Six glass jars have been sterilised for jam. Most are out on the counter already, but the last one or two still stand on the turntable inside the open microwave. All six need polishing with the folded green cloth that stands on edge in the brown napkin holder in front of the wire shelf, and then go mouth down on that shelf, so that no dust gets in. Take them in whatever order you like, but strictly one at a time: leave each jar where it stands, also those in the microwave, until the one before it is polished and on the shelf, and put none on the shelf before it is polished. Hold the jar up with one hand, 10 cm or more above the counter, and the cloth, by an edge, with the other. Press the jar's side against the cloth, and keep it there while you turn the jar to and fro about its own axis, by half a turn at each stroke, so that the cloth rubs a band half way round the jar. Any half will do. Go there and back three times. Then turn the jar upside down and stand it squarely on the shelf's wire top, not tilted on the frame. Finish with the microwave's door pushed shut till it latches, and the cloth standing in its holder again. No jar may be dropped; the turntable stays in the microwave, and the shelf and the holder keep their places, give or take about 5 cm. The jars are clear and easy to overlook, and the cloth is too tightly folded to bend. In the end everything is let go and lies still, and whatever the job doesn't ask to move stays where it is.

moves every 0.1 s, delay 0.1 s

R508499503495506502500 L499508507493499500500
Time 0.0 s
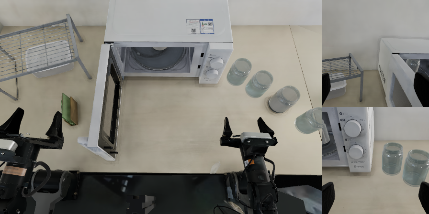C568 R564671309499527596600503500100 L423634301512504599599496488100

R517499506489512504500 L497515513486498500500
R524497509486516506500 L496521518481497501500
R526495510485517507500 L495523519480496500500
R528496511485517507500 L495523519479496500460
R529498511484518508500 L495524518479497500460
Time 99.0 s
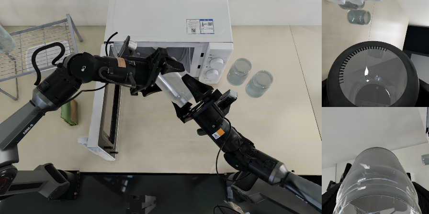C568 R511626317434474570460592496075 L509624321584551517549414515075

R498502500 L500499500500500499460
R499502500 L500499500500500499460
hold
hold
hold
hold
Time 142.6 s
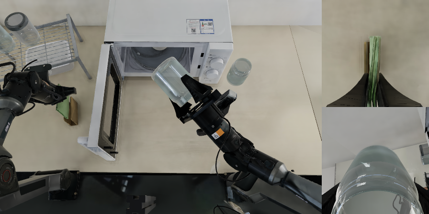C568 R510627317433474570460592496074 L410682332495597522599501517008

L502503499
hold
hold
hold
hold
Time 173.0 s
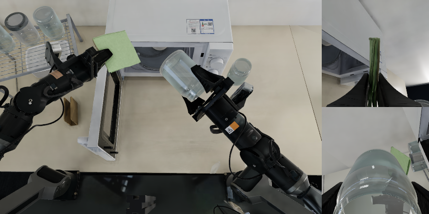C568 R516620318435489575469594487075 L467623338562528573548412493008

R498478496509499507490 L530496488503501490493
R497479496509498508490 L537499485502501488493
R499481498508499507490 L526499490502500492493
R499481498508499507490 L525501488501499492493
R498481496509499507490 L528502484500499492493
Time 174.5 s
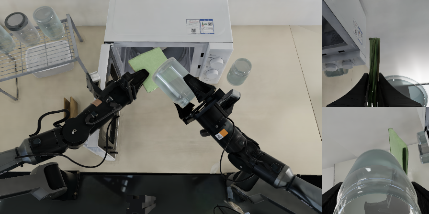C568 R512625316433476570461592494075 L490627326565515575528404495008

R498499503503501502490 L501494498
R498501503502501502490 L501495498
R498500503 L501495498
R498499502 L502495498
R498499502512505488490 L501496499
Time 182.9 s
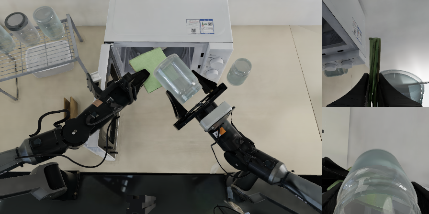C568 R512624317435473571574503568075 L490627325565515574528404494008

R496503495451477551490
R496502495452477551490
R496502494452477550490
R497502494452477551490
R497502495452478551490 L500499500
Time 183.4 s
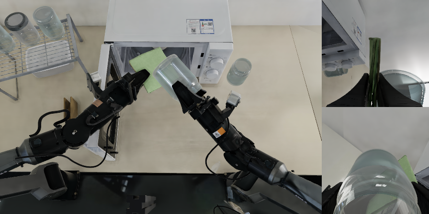C568 R512624318435472571518585550075 L490627325565514574528404494008

R497502495457480545490
R497501495463482539490
R497501495487492513490
R497501494510502489490
R497500494532511466490 L500500500
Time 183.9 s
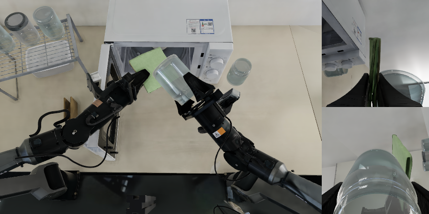C568 R512625318436472571465594505075 L490627325565515574528404494008

R498500495543516454490
R499501497548519449490
R500501498549519448490
R500502498550520447490
R500503498550520446490 L500501500
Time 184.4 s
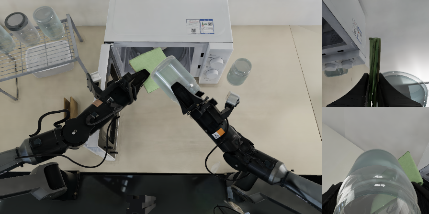C568 R511624317434472570528577557075 L490627325565515574528404494008

R500502498551521446490
R500504498551521446490
R500503498550521446490
R501504499550521446490 L499501500
R501504499550521446490 L499500500
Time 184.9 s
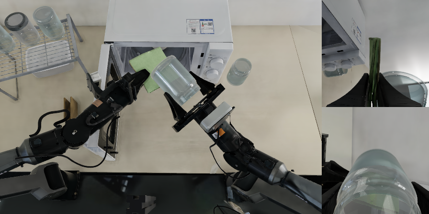C568 R510623316434473570574487566075 L490627325565514574528404494008

R501503499549520447490
R501503498550520447490
R501503498550520447490
R501503498545518453490 L500499500
R501502499539516458490
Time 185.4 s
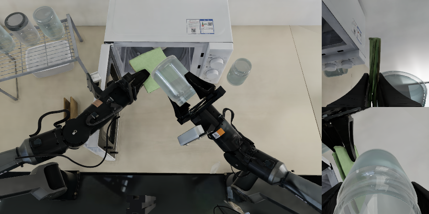C568 R509624315434474570544411509075 L490627325565514574528404494008

R501501498525510474490
R501501499513505486490
R502501499504502495490
R502501498
R502500498
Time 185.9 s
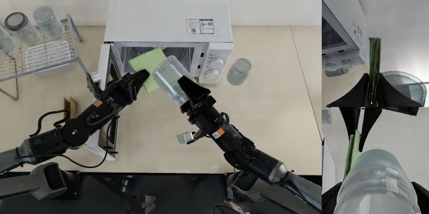C568 R509625315434474571516403480075 L490627325565515574528404494008

R501500498
hold
hold
hold
hold
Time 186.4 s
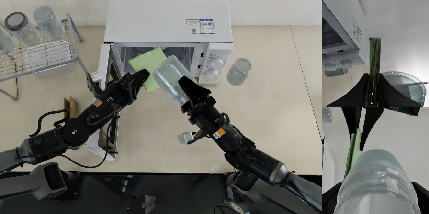C568 R510625315434475571515403479075 L490627325565515574528404494008

hold
hold
R500501499490495511490
R500501499479491523490
R500501500465486537490
R498501499457481545490
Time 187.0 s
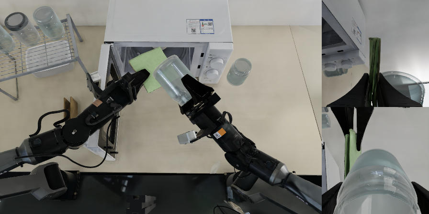C568 R511625316435474572530405493075 L490627325565514574528404494008

R497501498453479550490
R497501498452478551490 L500501500
R496502497452478551490
R496501498451478551490
R496502498451478551490
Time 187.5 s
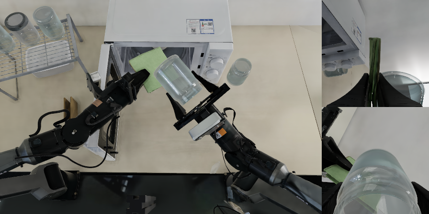C568 R512624316435474571575463555075 L490627325565514574528404494008

R496502498451478551490
R496502498452478551490
R496502498451478551490
R496501498452478550490
R495502498452478550490
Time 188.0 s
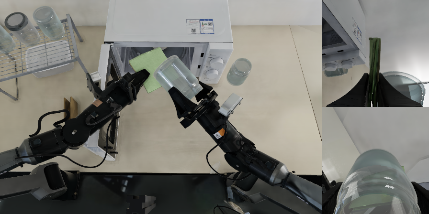C568 R512624317435473571547559566075 L490627325565515574528404494008

R495501497452478551490
R495501497452478550490 L500499500
R496501498457480545490
R496500498463482539490
R496500498477488524490
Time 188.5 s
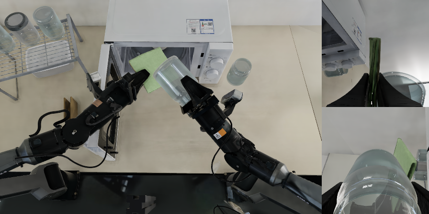C568 R512625317436472571473595513075 L490627325565515574528404494008

R496500498490493511490
R496499498498497502490 L497511501
R496499498 L494523502
R496499498502499498490 L497529508503499505493
R497496498503499499490 L501531514506497511493
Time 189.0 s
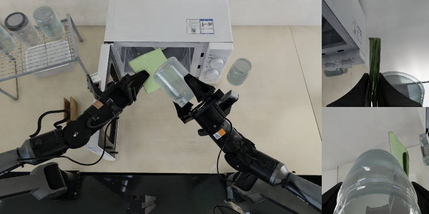C568 R512627317434475571459591494075 L490629325566513574527404493008

R499492498504500500490 L503520527509495515493
R500491498504500501490 L502513538509493516493
R501489499504501503490 L501510535506494514493
R502489500503501503490 L498505535505495512493
R503490500503501503490 L495503536504495511493
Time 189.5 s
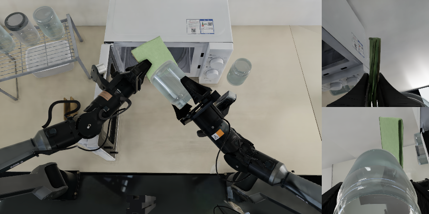C568 R510628316433476570462592495075 L491628335560510579538409483008

R503492501502501503490 L493502538503495510493
R502493501 L488504537503495511493
R501495501 L483506537502494512493
R501497501 L480508535502494512493
L475511532501494513493
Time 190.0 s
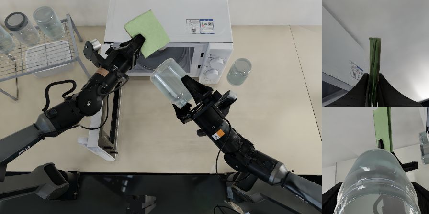C568 R510626316433473570460592497075 L486620350552506585546414478008

L469513528500494512493
L467514525499494512493
L464515521498494511493
L462515516497494511493
L460514513497494510493
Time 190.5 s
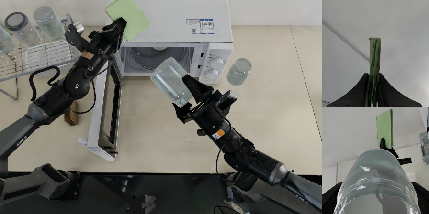C568 R511626316434473570459591497075 L473618361543508590557421479008

L458512508497495510493
L456513506495495510493
L457514504494495510493
L457517501492495510493
L457518498491495510493
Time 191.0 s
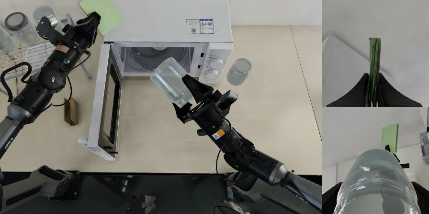C568 R511626316434473570459591497075 L455617364534512593567427485008

L456518496490495511493
L468518497491496508493
L469522494488496509493
L466526491486496510493
L464528488484496510493
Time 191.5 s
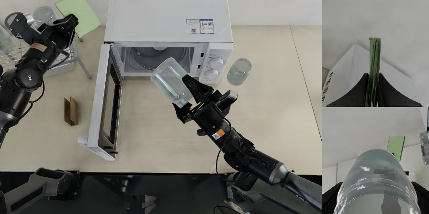C568 R511626316434473570459591497075 L440617363526523594577436495008

L465534485482497511493
L468540482480498512493
L477538485482499510493
L480541483481500510493
L481544481479500510493
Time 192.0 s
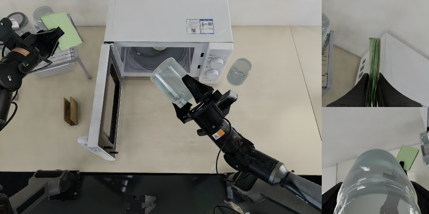C568 R511626316434473570459591497075 L427625357517544588585448509008

L485539483482500508493
L485541481481501508493
L484544479479501508493
L488539481482501506493
L488542479480502507493
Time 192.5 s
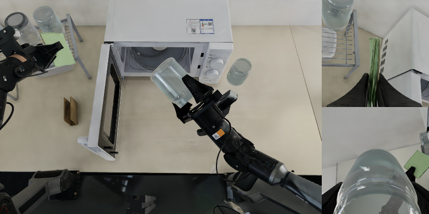C568 R511626316434473570459591497075 L421636350511563577591462518008

L487546477478502508493
L489542480481502506493
L489546479479502506493
L488552477476503507493
L491547480479503505493
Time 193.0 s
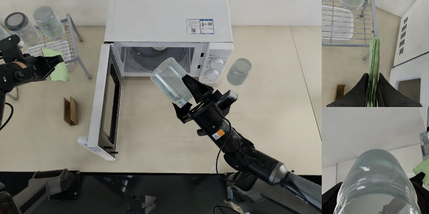C568 R511626316434473570459591497075 L417645343506577564595476521008

L490550478476503505493
L489552476474504506493
L492544480479503504493
L492545480478504504493
L492547480476504505493
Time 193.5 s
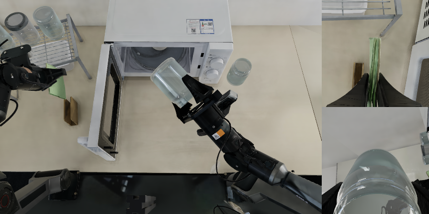C568 R511626316434473570459591497075 L413657337501589545597489520008

L492548480476504505493
L493546480477504504493
L497543484483503502493
L500542487488502500493
L502540489491501499493
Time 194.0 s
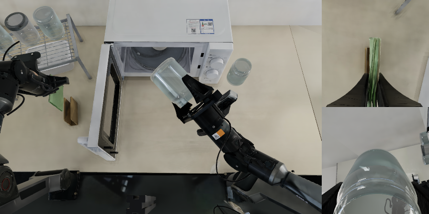C568 R511626316434473570459591497075 L410668333496596527598499518008

L502536492493501499493
L502533493494501499493
L502526493494501499493
L502525492494501499493
L502525492494501499493
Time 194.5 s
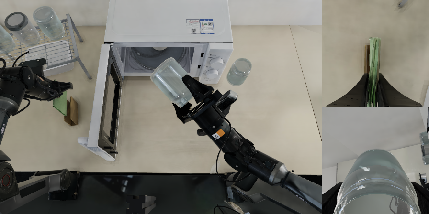C568 R511626316434473570459591497075 L410675333496597525598500518008

L502526491494501499493
L502526491494500499493
L502526491494500499493
L502524491494500499493
L502522491494501499493
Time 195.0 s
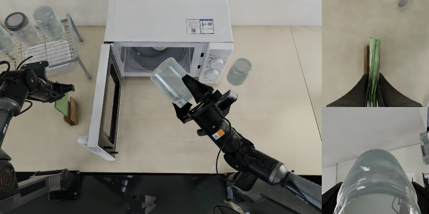C568 R511626316434473570459591497075 L410678333496597526598500517008

L502519491494500499493
L502518491493500499493
L502518490493500499493
L502517490493500499493
L501513491495500499493
